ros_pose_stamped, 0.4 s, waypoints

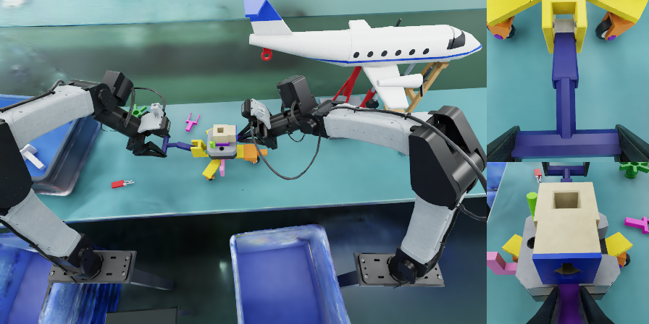R 323 7 135, -2 87 -49, 100 2 0, 13. L 319 237 102, -1 -60 -80, -100 0 1, 64. Camera -85 -3 714, 49 1 -87, 1 -100 -1
right_pose: {position: {x: 0.3234, y: 0.0066, z: 0.1346}, orientation: {x: -0.606, y: -0.615, z: -0.353, w: 0.360}}
right_gripper: {position: 0.0133}
left_pose: {position: {x: 0.3195, y: 0.2366, z: 0.1018}, orientation: {x: 0.674, y: -0.669, z: 0.218, w: 0.226}}
left_gripper: {position: 0.0640}

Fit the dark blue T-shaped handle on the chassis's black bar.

right_pose: {position: {x: 0.3262, y: 0.0054, z: 0.1367}, orientation: {x: -0.608, y: -0.615, z: -0.353, w: 0.357}}
right_gripper: {position: 0.0000}
left_pose: {position: {x: 0.3248, y: 0.2095, z: 0.1470}, orientation: {x: 0.683, y: -0.675, z: 0.198, w: 0.194}}
left_gripper: {position: 0.0616}
